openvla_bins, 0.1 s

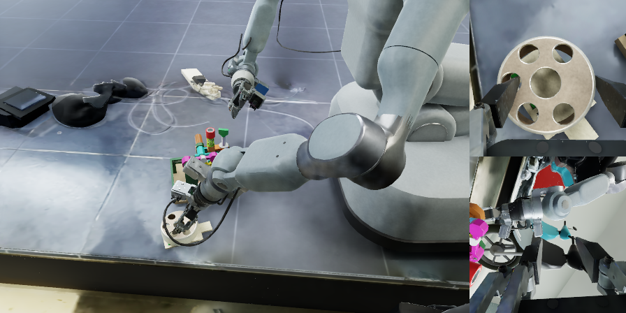R 8 -132 1087, -10 60 -80, 50 -66 -56, 40. L -156 186 1062, -51 54 67, 30 -62 73, 81. Camera 873, 0 -76 -65

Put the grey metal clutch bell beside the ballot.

128 128 128 128 128 128 101 128 129 128 128 128 128 99
